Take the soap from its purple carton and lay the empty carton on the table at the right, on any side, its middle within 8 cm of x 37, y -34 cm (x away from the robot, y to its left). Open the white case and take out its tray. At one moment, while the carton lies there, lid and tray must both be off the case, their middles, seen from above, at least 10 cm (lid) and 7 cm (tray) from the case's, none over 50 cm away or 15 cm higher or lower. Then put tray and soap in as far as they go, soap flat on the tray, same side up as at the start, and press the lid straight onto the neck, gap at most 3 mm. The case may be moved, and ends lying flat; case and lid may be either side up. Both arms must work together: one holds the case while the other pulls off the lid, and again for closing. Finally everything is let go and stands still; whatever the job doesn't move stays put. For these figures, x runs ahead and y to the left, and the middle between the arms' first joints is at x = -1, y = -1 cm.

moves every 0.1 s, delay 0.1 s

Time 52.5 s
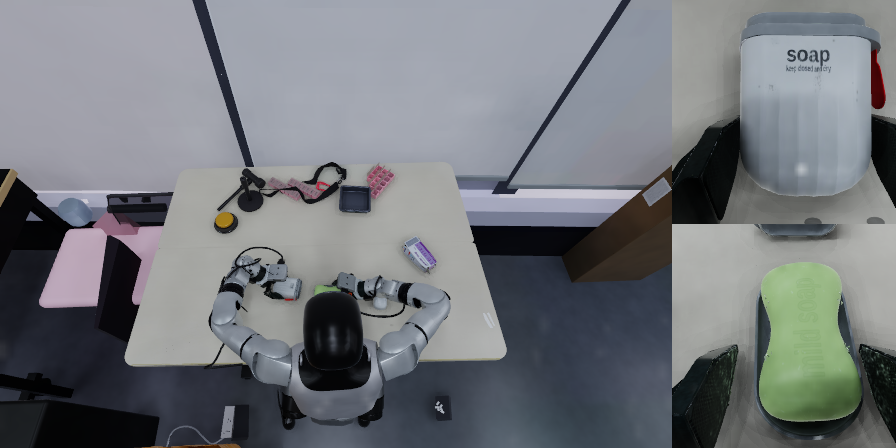C559 R497779353415551509512503599069e564727325 L460779358559580490486499401067e430729317

R503502501503500509500
R501502501502500504500
R501502500
R501503499
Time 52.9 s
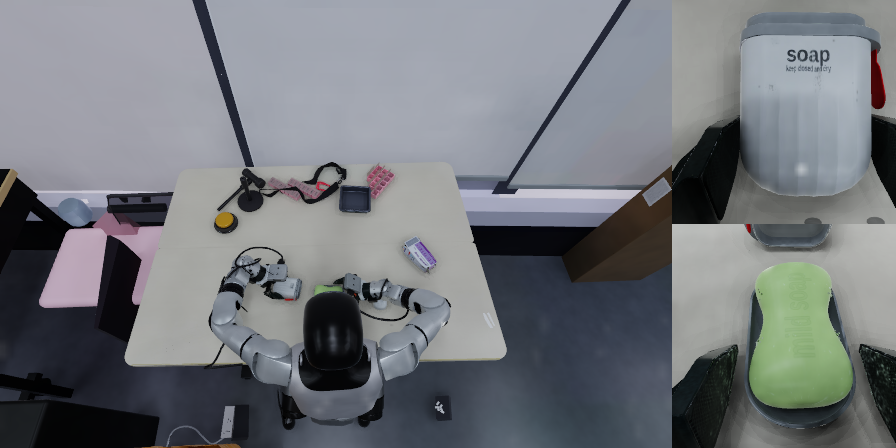C559 R497779354411544511513500599069e564730323 L460779358559580490486499401067e430729317

R501503498
R501503498
R501502498
R501502498
R501502498
R501503498
R501503498
R501502498
R500502498
R500502498
R500502498
R500502498499499500460
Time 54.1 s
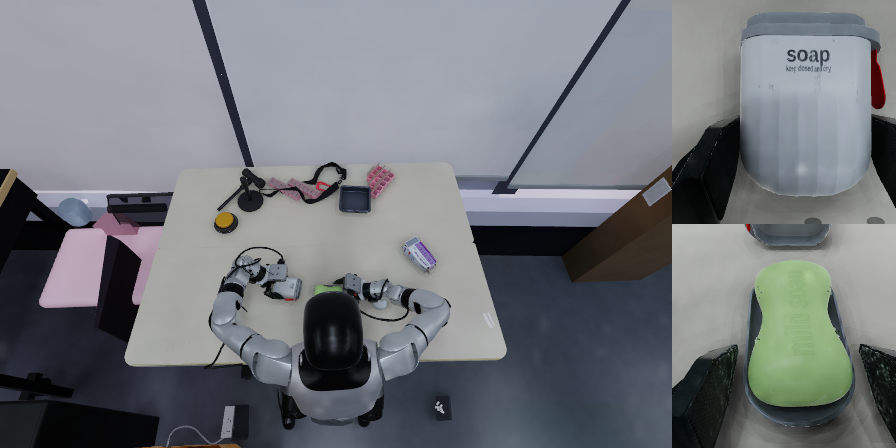C559 R497779354411544511513500599069e564730323 L460779358559580490486499401067e430729317

R500502498499499500460
R501501499499500500460
R501502499499500500460
R501502499499500500460
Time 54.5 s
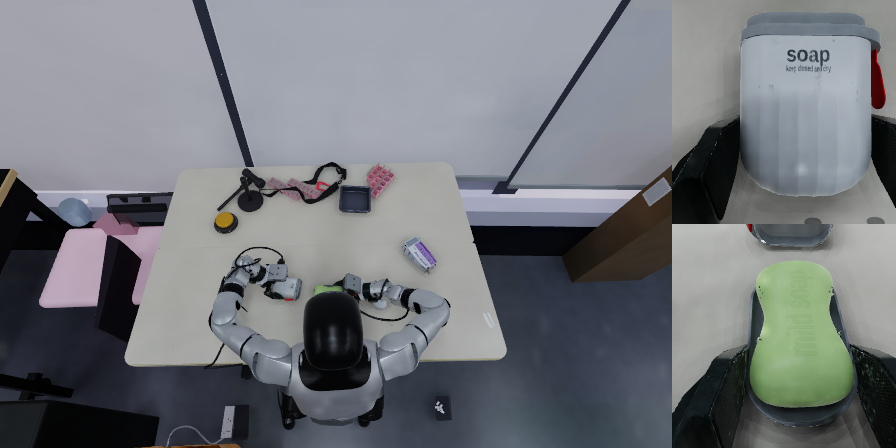C559 R497779354411544510512501599055e564730323 L460779358559580490486499401067e430729317

R501499499
R500497499
R495495499
R489493500500502501490
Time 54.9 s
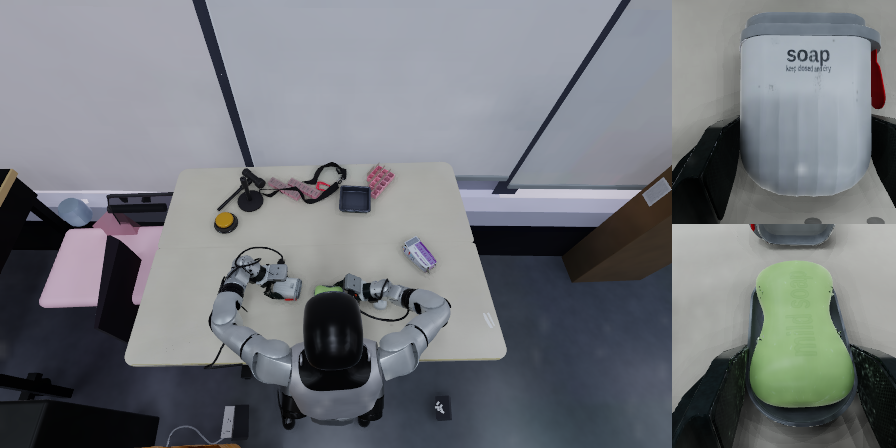C559 R497779353411545509511502599055e564730323 L460779358559580490486499401067e430729317

R483494501500503502490
R478495501500503503490
R481496502500503502490
R486496503500503502490
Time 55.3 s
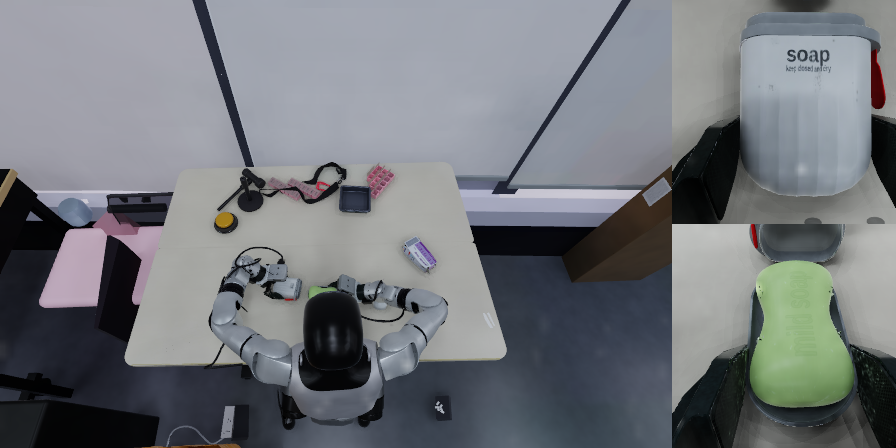C559 R491778352411543512514502599055e562731324 L460779358559580490486499401067e430729317

R492497503
R495497502
R498497502
R499497502
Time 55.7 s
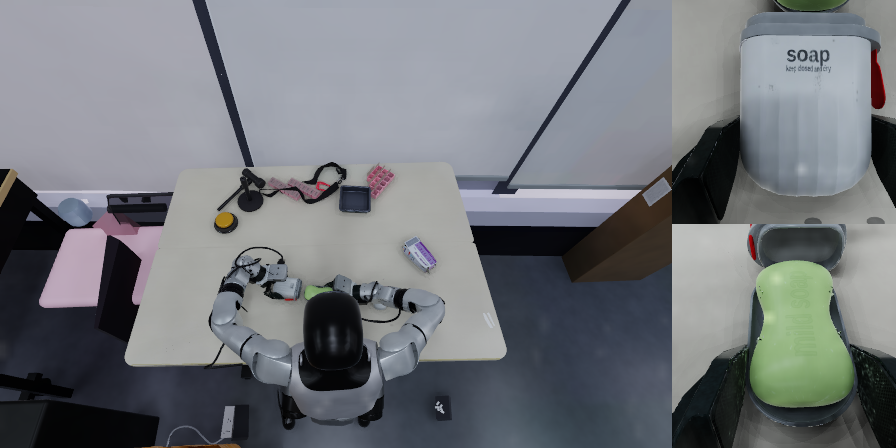C559 R489778353411543513516502599055e561732325 L460779358559580490486499401067e430729317

R499497502
R499497502
R499497502
R499497502
R499497502
R499498501
R499498501
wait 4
R498499501
R497499501
R493499503500502501490
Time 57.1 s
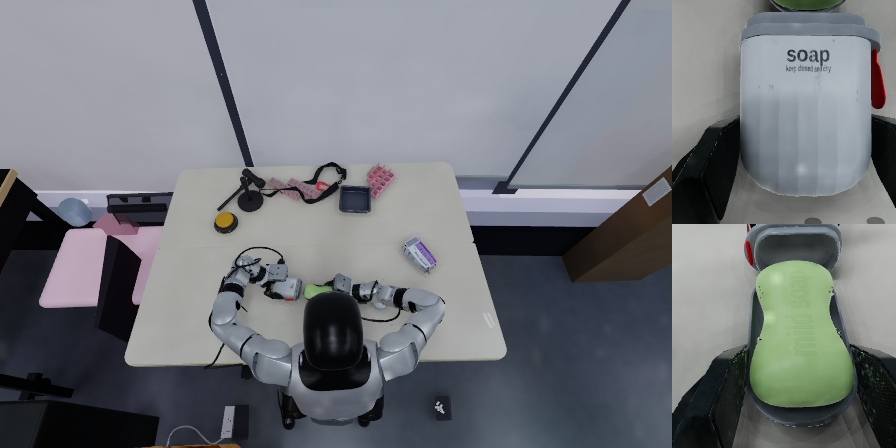C559 R489777353410542514516502599055e561732325 L460779358559580490486499401067e430729317

R491499504
R487500504
R486501505
R484501505
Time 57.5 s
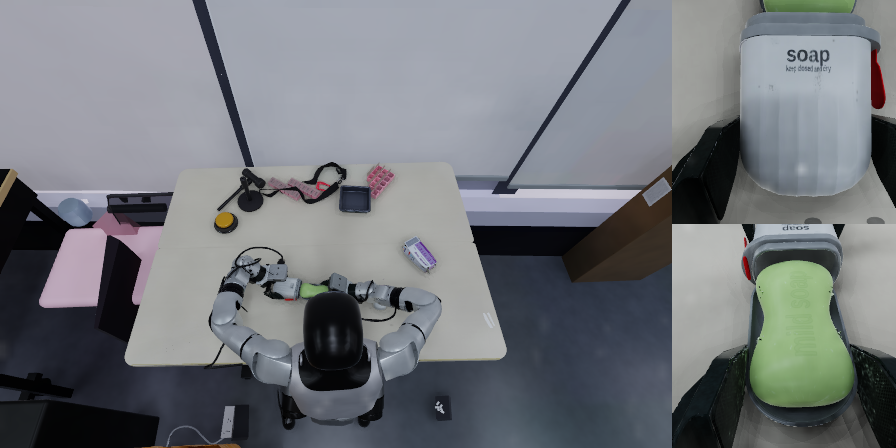C559 R484777354410541515517502599055e558733327 L460779358559580490486499401067e430729317

R484501506
R483501505
R483502506
R483502506
